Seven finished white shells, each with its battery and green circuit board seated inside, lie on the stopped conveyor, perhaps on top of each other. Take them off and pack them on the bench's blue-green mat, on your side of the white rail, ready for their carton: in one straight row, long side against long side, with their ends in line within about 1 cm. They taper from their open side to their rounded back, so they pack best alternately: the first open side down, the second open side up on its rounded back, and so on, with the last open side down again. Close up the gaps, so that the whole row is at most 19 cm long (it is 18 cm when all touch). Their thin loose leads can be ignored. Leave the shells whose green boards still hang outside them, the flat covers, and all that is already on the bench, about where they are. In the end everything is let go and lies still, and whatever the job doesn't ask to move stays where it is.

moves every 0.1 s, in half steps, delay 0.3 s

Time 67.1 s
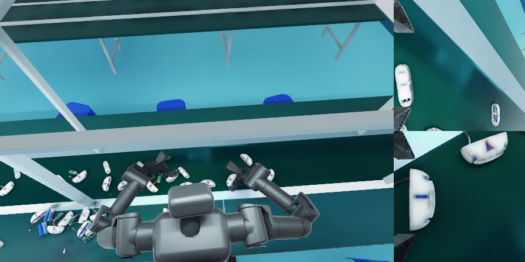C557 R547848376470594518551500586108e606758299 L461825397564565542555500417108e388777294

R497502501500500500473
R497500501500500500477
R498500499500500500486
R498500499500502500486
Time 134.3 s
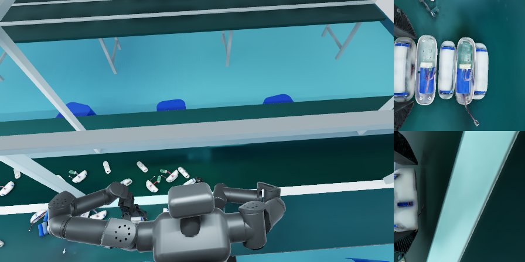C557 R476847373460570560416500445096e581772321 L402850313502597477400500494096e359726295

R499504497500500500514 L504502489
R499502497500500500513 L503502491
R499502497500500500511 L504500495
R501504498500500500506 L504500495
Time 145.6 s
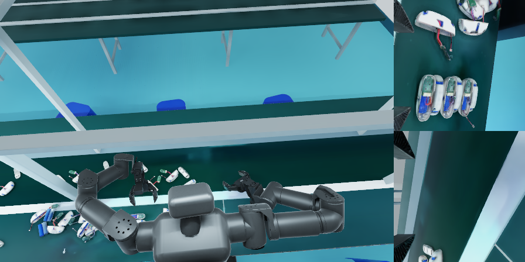C557 R538819372460570560416500445108e619718296 L421831334507581441402493479108e374738323

L604504554520476505500
L604504554518478504500
L601506555518478504500
L602508553518476504500
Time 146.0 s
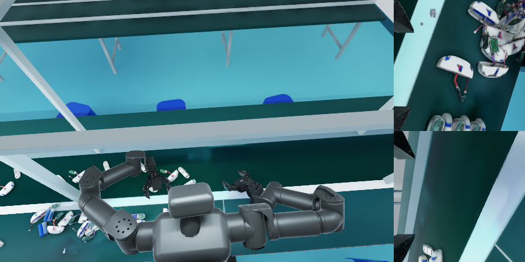C557 R538819372460570560416500445108e619718296 L441831347510589455408491461108e378739326

L600512552518476504500e548534527
L603516551518476502500e555542526
L594518540513478498500
L579518534511482500500
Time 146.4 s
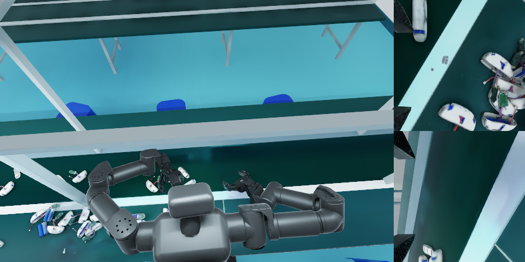C557 R538819372460570560416500445108e619718296 L461833360513595470418494444108e386742333

L552520527508486501500
L537522515506490500500
L517516506504494499500
L507506498
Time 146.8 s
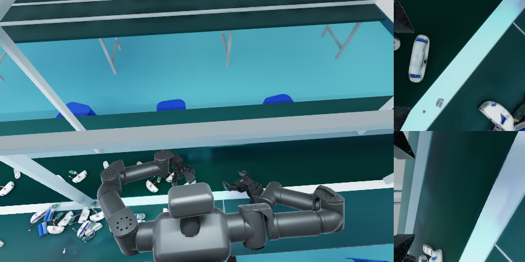C557 R538819372460570560416500445108e619718296 L477837367517597480426499433108e395748337

hold
hold
hold
L497504501500512500500
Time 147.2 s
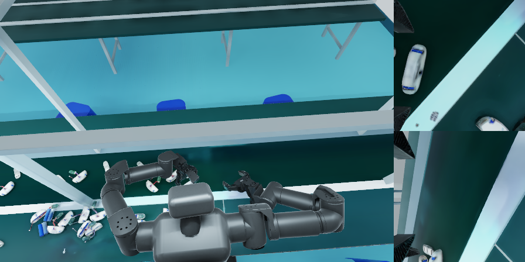C557 R538819372460570560416500445108e619718296 L479839368517597483428500431108e398749338

L497506501500524500500
L498508506499524502500
L500506506499522502500
L499524502502514501500
L501540498
L503546492
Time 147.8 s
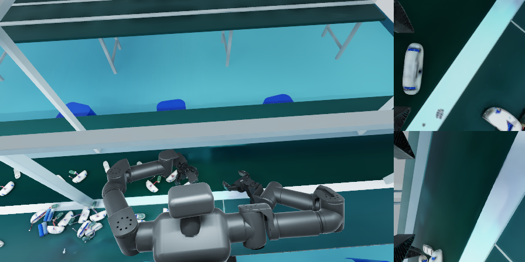C557 R538819372460570560416500445108e619718296 L479840368514597479417500444108e400749339

L505544493
L502530494
L502520494
L503510499498500499473
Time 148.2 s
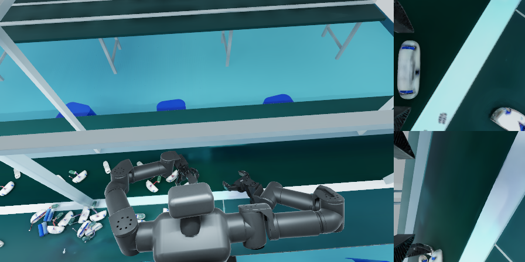C557 R538819372460570560416500445108e619718296 L480848368514597480416501445108e403751339

L501504498498500499473
L501500498500500500478
L503500499500500500487
L503500499500500500487
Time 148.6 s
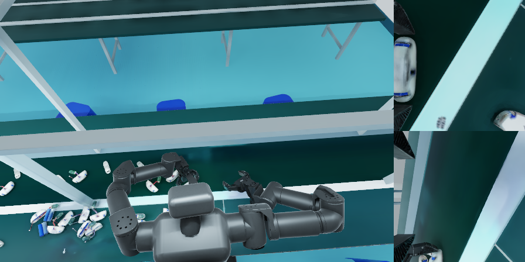C557 R538819372460570560416500445108e619718296 L479851368514597480416500445096e404753339

L500500500500500500487
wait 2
L501486498
L501472498
L499444502
L500422506e475482498
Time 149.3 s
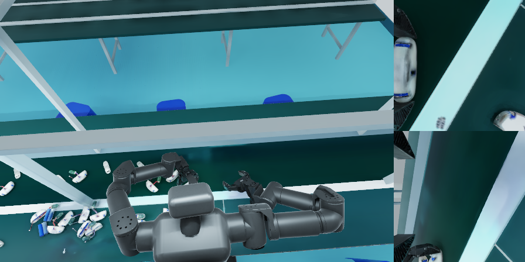C557 R538819372460570560416500445108e619718296 L480850367514597480416500445096e403752339

L473432493503506499490e457484485
L447452477503512499490
L408474459499518502490
L394480452502520501490
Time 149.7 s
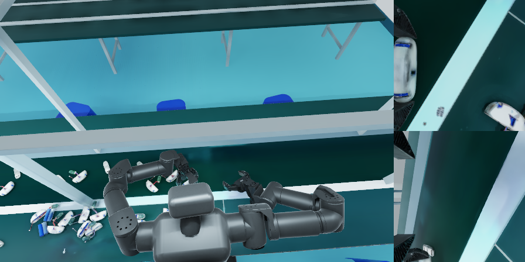C557 R538819372460570560416500445108e619718296 L478838366514597480415501447096e397749337

L383488446502520501490
L386490445500522500490
L385494447500520500490e431484425
L385498447502520501490e437486420
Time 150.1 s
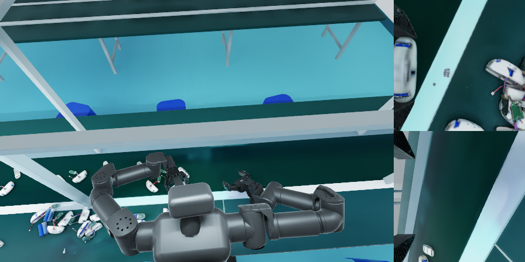C557 R538819372460570560416500445108e619718296 L457834356510597478409500459096e382744328

L387502441500520500490
L388502444500520500490
L386506445499520502490
L386506445499520502490
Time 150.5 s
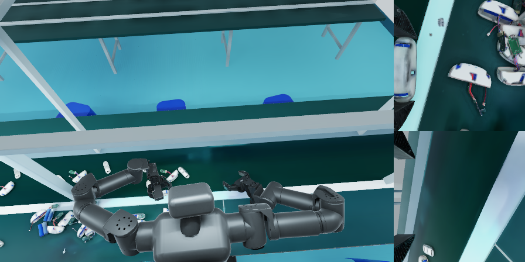C557 R538819372460570560416500445108e619718296 L434833344507597477403501475096e369739313

L400510454498516499490
L412514460498512499490
L439518474499510502490e492500469
L458522481499508502490e496508482
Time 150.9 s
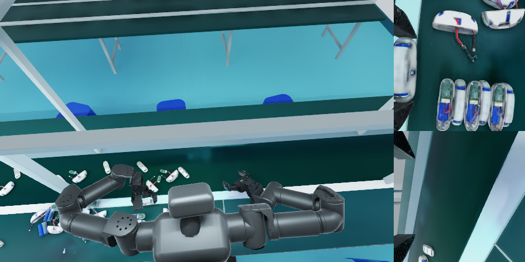C557 R538819372460570560416500445108e619718296 L412835333503597476401501489096e362734302

L482514490
L491504497
hold
hold
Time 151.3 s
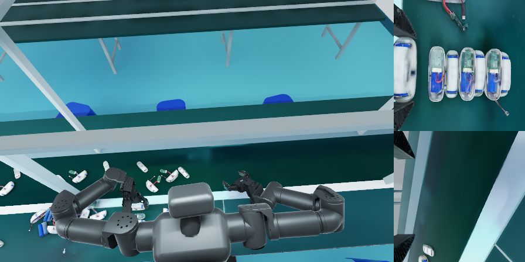C557 R538819372460570560416500445108e619718296 L403839329502597475400500496096e361734297

L496526492
L495552485
L498554480
L502546484
L502530482
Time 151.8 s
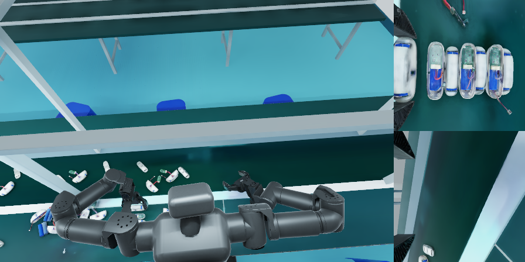C557 R538819372460570560416500445108e619718296 L402845327502597476400501495096e361735297

L502518477
L502510477
L501506479
L501502485
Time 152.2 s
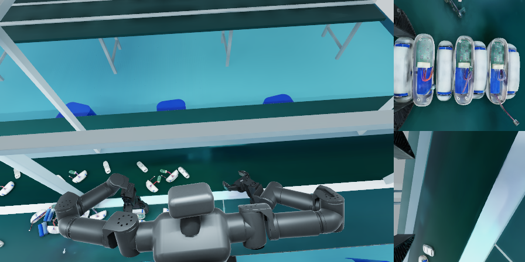C557 R538819372460570560416500445108e619718296 L402851324502597476400500495096e361737297

L501502490
L500502494498500499514
L500500494498500499514
L500500494500502500511
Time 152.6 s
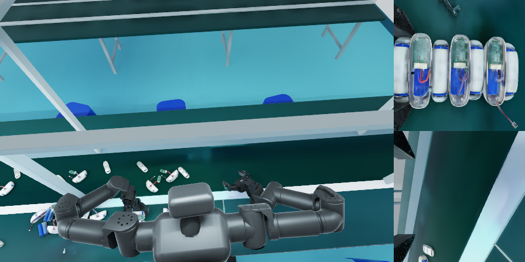C557 R538819372460570560416500445108e619718296 L402851323501597476400500495096e361737296

L501500496500500500506
hold
hold
hold
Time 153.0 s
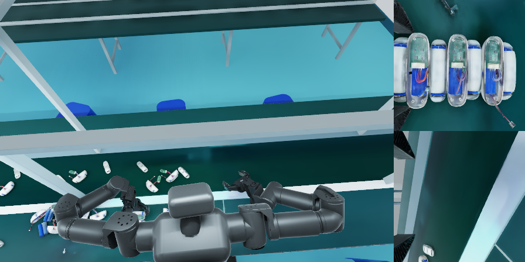C557 R538819372460570560416500445108e619718296 L402851322501597476400500496108e361737296

hold
L499498502
hold
L499484502
L499470504
L500444511
L501426515
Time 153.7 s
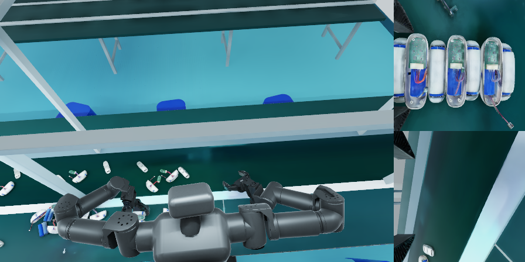C557 R538819372460570560416500445108e619718296 L402850321501597475400500495108e361736295

L501432515511502500500
L500446511519502500500
L501470504513500500500
L502488505
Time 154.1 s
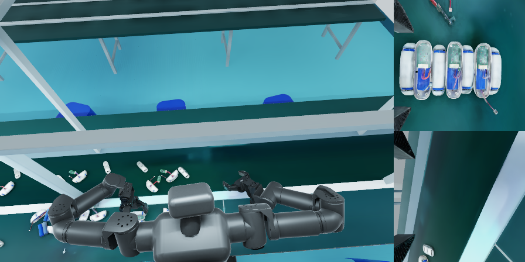C557 R538819372460570560416500445108e619718296 L402838323502597477400501495108e359732291

L501498504
L501498504
hold
hold
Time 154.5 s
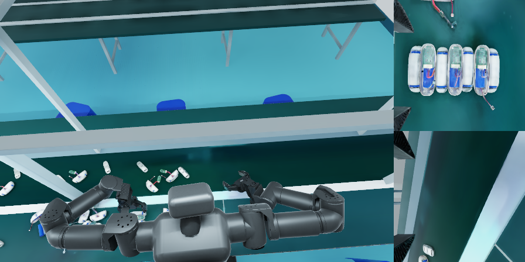C557 R538819372460570560416500445108e619718296 L402835323501598482400501495108e358728287

hold
hold
hold
hold
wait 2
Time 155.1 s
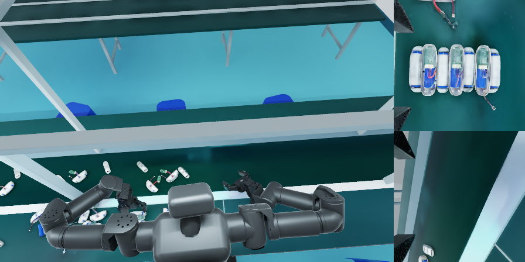C557 R538819372460570560416500445108e619718296 L402834323501598482400501495108e358728287

hold
hold
hold
hold
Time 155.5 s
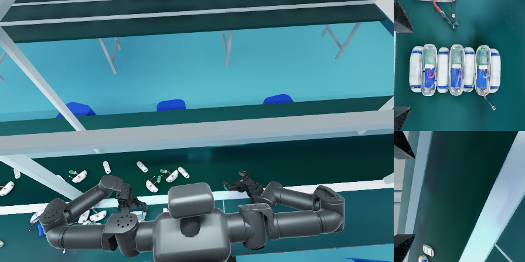C557 R538819372460570560416500445108e619718296 L402834323501598482400501495108e358728287

hold
hold
hold
hold
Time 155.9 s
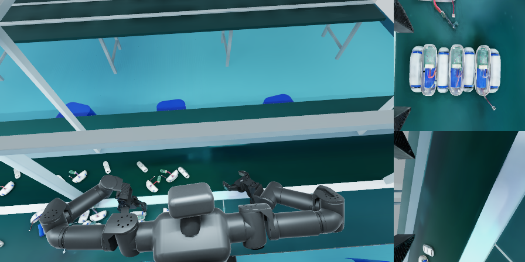C557 R538819372460570560416500445108e619718296 L402834323501598482400501495108e358728287

done
